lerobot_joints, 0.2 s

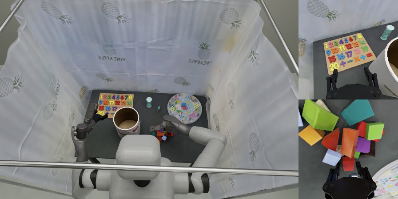R joints 63 35 -97 -88 -3 53 55, 406 -165 30, 11 -10 -99, 99 8 10, 44. L joints 7 24 -18 -116 -8 57 -32, 471 329 211, 79 -20 -58, -25 -97 -1, 72. Camera -121 -33 1366, 53 2 -85, 4 -100 0
{"right_j1.pos": 63.2, "right_j2.pos": 35.0, "right_j3.pos": -97.1, "right_j4.pos": -87.9, "right_j5.pos": -2.6, "right_j6.pos": 53.2, "right_j7.pos": 54.7, "right_grip.pos": 60, "left_j1.pos": 7.2, "left_j2.pos": 24.5, "left_j3.pos": -18.0, "left_j4.pos": -116.4, "left_j5.pos": -8.4, "left_j6.pos": 56.7, "left_j7.pos": -32.2, "left_grip.pos": 100}

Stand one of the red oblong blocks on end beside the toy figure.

{"right_j1.pos": 62.9, "right_j2.pos": 34.6, "right_j3.pos": -97.1, "right_j4.pos": -87.4, "right_j5.pos": -2.6, "right_j6.pos": 53.0, "right_j7.pos": 54.4, "right_grip.pos": 20, "left_j1.pos": 7.2, "left_j2.pos": 24.5, "left_j3.pos": -18.0, "left_j4.pos": -116.4, "left_j5.pos": -8.4, "left_j6.pos": 56.7, "left_j7.pos": -32.2, "left_grip.pos": 100}
